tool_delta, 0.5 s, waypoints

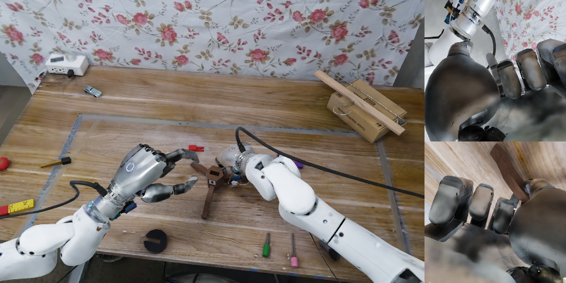R 42 840 494, -24 97 -2, 20 3 -98, 12, tips 34 -148 240, 32 -169 241, 29 -143 144, 51 -138 138, 63 -148 117. L -39 624 387, 83 45 32, 10 -69 71, 29, tips -43 150 229, -42 188 229, -14 157 133, 6 159 130, 23 168 117. Camera 891, 0 80 60, 100 0 0

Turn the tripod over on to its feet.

R502499509501499504488 L500500500500500500503t500501500i500499500m500500500r500500500
